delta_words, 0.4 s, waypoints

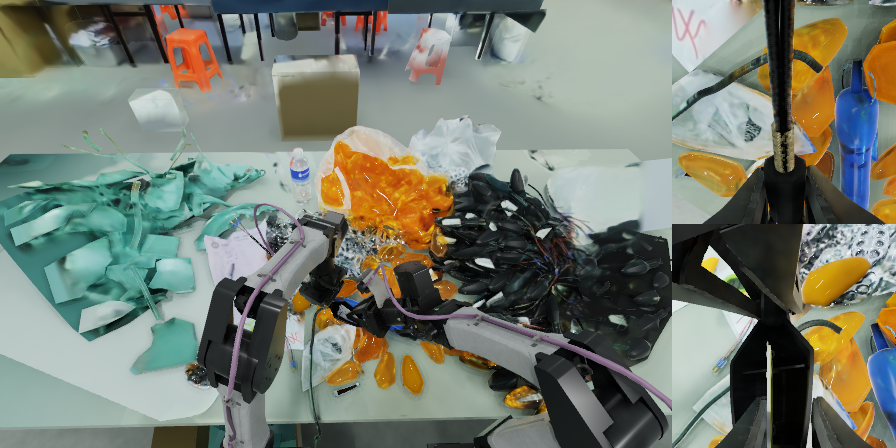R 46 696 345, -77 58 26, 52 35 78, 20. L -19 698 375, 7 100 -5, 56 0 83, 17. Camera 827, 0 74 67, 100 0 0

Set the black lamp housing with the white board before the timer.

R right 0 tipaway 0 open 13 L close 7
